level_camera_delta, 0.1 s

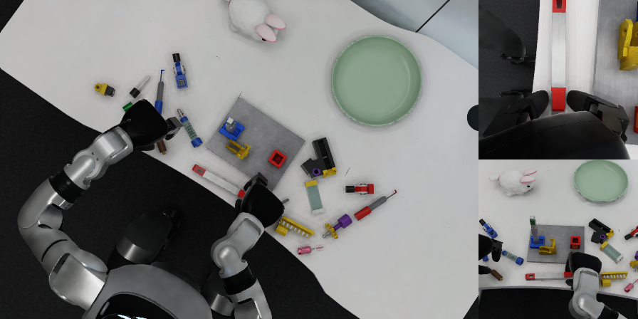R 13 1383 20, -30 94 17, 48 0 88, 21, tips -10 61 133, -10 90 131, -47 33 64. L -169 1311 138, 9 98 -15, 87 0 49, 24, tips 5 66 124, 7 97 131, 44 39 55. Camera 1392, 0 100 7, 100 0 0

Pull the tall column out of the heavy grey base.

R500500500500500500503t500500500i500500500 L500500500500500500506t500500500i500499500
